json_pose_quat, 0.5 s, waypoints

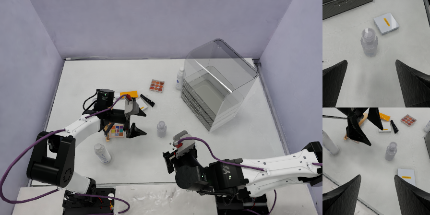R 113 -22 235, 81 49 -31, 52 -85 2, 57. L 273 82 127, 3 -95 -30, -100 -3 2, 86. Camera -154 24 951, 52 -2 -85, -2 -100 1
{"right": {"position": [0.113, -0.022, 0.235], "rotation": [0.151, -0.778, -0.225, -0.566], "gripper": 0.057}, "left": {"position": [0.273, 0.082, 0.127], "rotation": [0.418, 0.582, -0.556, 0.421], "gripper": 0.086}}

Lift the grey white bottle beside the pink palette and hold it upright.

{"right": {"gripper": 0.056}, "left": {"position": [0.285, 0.018, 0.048], "rotation": [0.468, 0.519, -0.604, 0.383]}}
